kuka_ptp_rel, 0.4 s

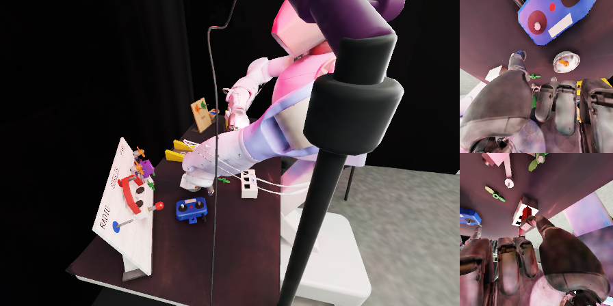R joints 83 -32 -7 106 -130 7 23, 291 85 134, 0 24 -97, -16 -96 -23, 17, tips -48 -76 197, -46 -102 197, -28 -75 101, -8 -76 93, 11 -84 84. L joints 106 -63 -43 89 -128 -26 29, 418 270 74, 16 -3 -99, 53 -84 11, 86, tips -60 47 197, -61 149 196, -28 79 96, -7 80 91, 13 87 82. Camera 236 816 597, 12 -82 -55, -99 -15 0

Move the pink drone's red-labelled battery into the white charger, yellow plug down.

R: PTP_REL {A1 5.46, A2 5.32, A3 -5.40, A4 -0.88, A5 0.04, A6 0.45, A7 -1.11}
R: GRIP(10.4)
L: PTP_REL {A1 2.66, A2 0.90, A3 -4.63, A4 -1.22, A5 -3.67, A6 -2.91, A7 -1.73}
L: GRIP(88.6)
